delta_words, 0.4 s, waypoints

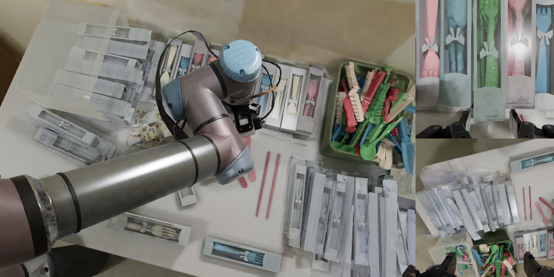R 310 456 -79, 18 90 41, -89 -3 46, 87. L 61 815 291, 0 100 0, 97 0 -23, 55. Camera 856, 0 96 27, 100 0 0

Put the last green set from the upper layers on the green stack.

R right 0 L down 6 away 1 tipaway 0 close 25
